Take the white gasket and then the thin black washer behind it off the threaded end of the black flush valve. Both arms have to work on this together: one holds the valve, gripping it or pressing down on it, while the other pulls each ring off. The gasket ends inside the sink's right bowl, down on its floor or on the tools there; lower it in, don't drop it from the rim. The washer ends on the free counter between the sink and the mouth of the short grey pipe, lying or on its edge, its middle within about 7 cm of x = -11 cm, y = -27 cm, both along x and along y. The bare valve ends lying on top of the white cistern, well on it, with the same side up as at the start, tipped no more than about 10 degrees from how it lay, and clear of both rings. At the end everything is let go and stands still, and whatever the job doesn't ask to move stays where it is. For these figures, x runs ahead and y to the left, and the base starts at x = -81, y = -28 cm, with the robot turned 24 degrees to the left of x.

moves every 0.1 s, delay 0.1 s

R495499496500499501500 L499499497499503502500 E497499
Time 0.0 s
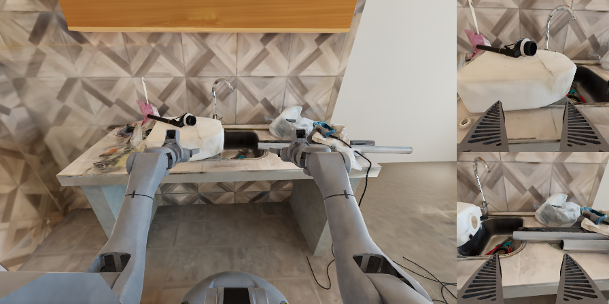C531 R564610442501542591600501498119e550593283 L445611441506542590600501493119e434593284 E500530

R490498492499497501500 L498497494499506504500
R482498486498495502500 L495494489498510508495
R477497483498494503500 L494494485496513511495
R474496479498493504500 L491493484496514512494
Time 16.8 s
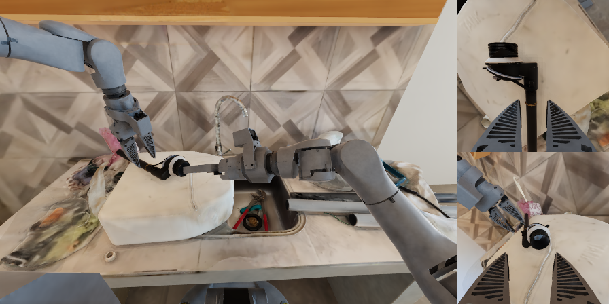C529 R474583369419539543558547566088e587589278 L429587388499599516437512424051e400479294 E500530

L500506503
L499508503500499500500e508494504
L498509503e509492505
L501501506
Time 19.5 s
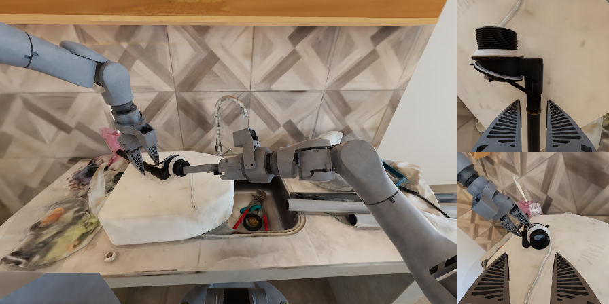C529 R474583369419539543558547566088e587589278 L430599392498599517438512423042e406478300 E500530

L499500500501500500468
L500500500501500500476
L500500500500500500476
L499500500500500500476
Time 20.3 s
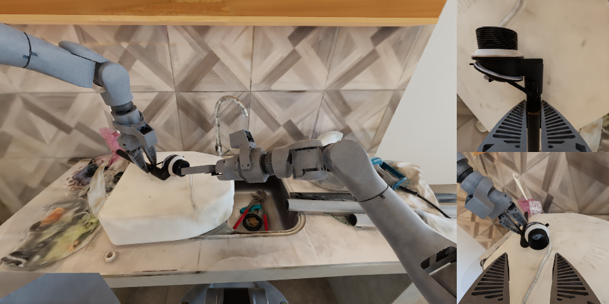C529 R471587372418540541556547568088e585588281 L429598392499598517438513422026e406478299 E500530

R484507523 L500499500
R485504519501499501500 L500497500
R490501512 L500497500
R491500510 L500496501
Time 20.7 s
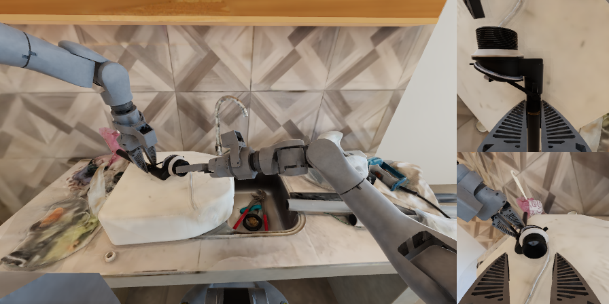C529 R465590379417539539554548569088e581586286 L429598392499598517438513422026e406478299 E500530

R490500509 L501496501
R490499509 L501496501
R494499506 L501496501
R495499505 L501497501
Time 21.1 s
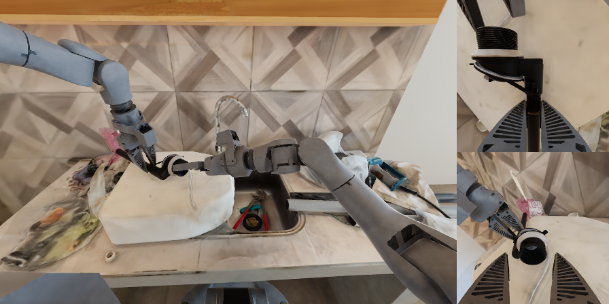C529 R461590382416539539554547569088e578586288 L429598392498598517438513423026e406478299 E500530

R495500505 L501497501
R494500506 L501497501e504495501
R494500506 L501496501e505495501
R494499505 L501496502
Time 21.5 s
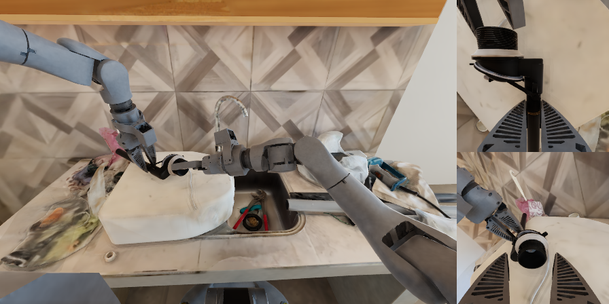C529 R459590384416539539554547569088e577585289 L429597392499599517438513423026e407477299 E500530

R495499504 L500498501
R498500503
R500500502
hold
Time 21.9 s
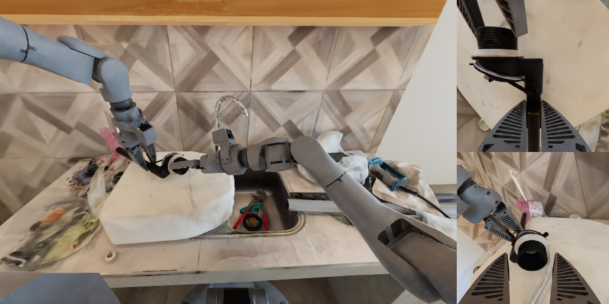C529 R458590384416539539554548569088e576585290 L429596392498598517438513423026e407476299 E500530

hold
hold
hold
hold
hold
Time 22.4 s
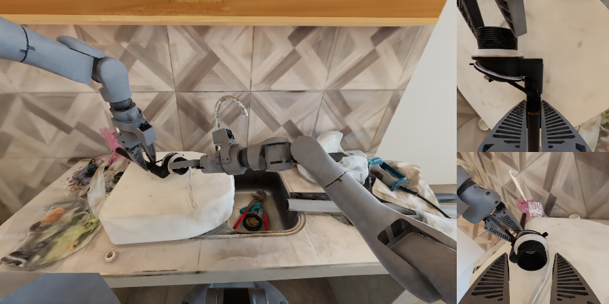C529 R458590385416539539554547569088e575585290 L429596392499598517438513423026e407476299 E500530

hold
R494501504
R489502507501501499500
R487500508
R488499509
R493499507500500500495
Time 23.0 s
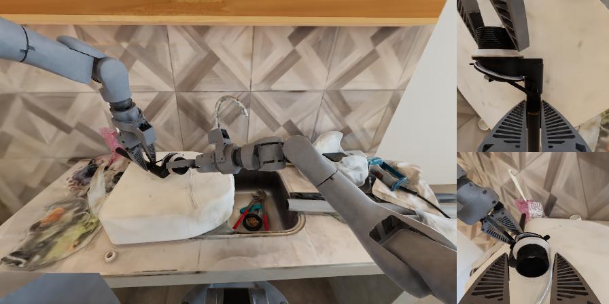C529 R454591387417539540555546569088e573584292 L429596392499598517438513423026e407476299 E500530

R497499503500500500495
R500500501500500500492
R500501500500500500492
R500501500500500500492
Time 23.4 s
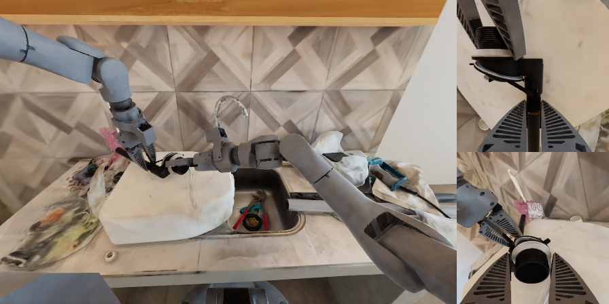C529 R453591388417539540555546569079e571583293 L429596392499598517438513423026e407476299 E500530

R500500500500500500492
R500500500500500500492
R501501500500500500495
R501501500500500500495
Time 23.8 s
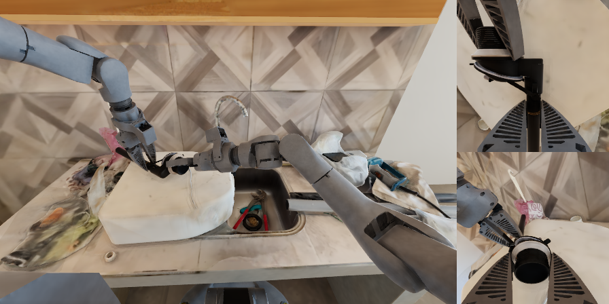C529 R453591388417539540555546569074e571583293 L429596392499598517438513422026e407476299 E500530

R505500497500500500506
R509500494
R511500492
R511501491
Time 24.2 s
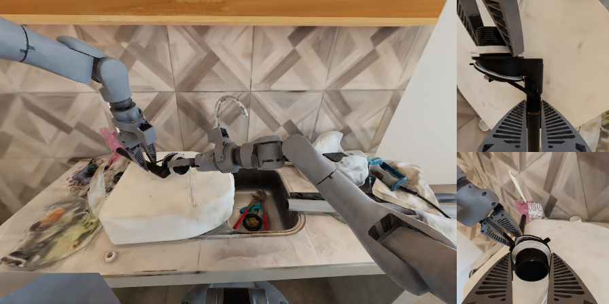C529 R455590387417539540555546570074e573584292 L430596392499598517438513423026e407476299 E500530

R511501490
R511501490
R511501490
R511501490
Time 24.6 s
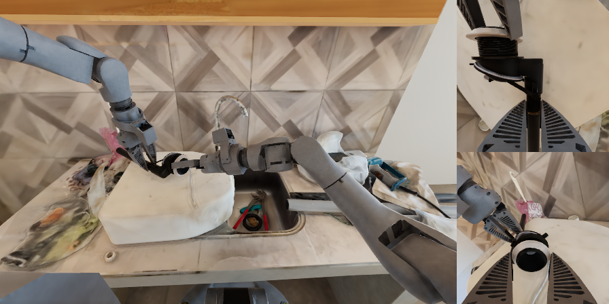C529 R459590384417539540555546570073e576585289 L430596392499598517438513423026e407476299 E500530

R507501493
R506501494
R506502493
R506502493
